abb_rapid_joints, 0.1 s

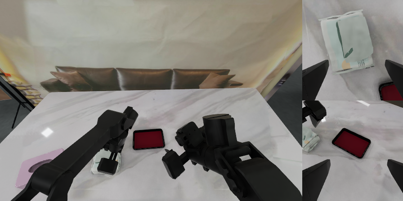R joints 12 78 64 -33 -16 -17, 358 -98 206, 59 41 -70, 57 -82 0, 85. L joints -18 119 98 -73 -19 -100, 380 154 85, 4 32 -95, 99 -15 -1, 86. Camera 157 -10 617, 71 0 -70, -1 -100 -1
T_ROB_R: MoveAbsJ [11.9,77.8,64.2,-33.2,-16.4,-16.7], vmax, fine, tool0;
T_ROB_R: g_MoveTo 85.2;
T_ROB_L: MoveAbsJ [-18.3,118.7,97.7,-72.7,-18.8,-100.5], vmax, fine, tool0;
T_ROB_L: g_MoveTo 86.0;

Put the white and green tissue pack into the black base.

T_ROB_R: g_MoveTo 86.0;
T_ROB_L: MoveAbsJ [-18.0,118.5,97.6,-75.2,-19.7,-108.3], vmax, fine, tool0;
T_ROB_L: g_MoveTo 85.7;
